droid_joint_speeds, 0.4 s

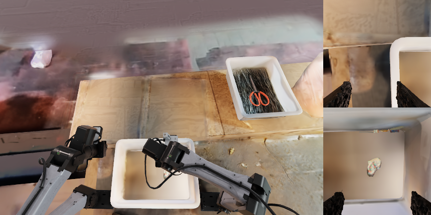R joints 63 91 81 -75 11 62, 165 -60 159, 20 -2 -98, -1 -100 1, 74. L joints -16 58 53 -63 -5 -17, 214 261 157, 38 -3 -92, 0 -100 3, 51. Camera 17 -42 922, 47 3 -88, 2 -100 -2

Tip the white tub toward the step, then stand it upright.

[0.03, -0.04, 0.04, -0.04, 0.09, 0.00, 0.20, -0.01, 0.01, 0.01, -0.01, -0.01, -0.01, 0.44]
